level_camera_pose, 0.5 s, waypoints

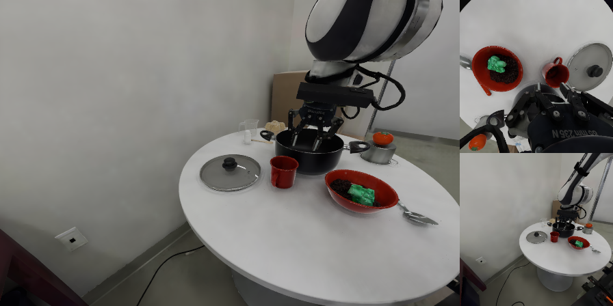R 208 215 426, -13 99 6, -91 -14 40, 52. Camera 370, -3 47 88, 100 7 0
R552554357487599506409486540052

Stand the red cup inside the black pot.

R549576358487599506409486540041
